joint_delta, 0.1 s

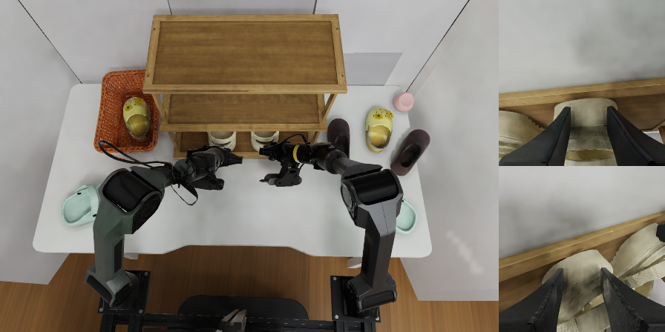R joints 16 123 -62 -85 -25 -76, 419 -73 44, 42 54 -73, -22 84 50, 34. L joints -37 121 -64 63 19 95, 406 90 40, 56 -4 -83, 11 99 2, 36. Camera -25 -31 1021, 37 2 -93, 4 -100 -1

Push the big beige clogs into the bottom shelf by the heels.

R496498494494506504499 L503497494501498498499
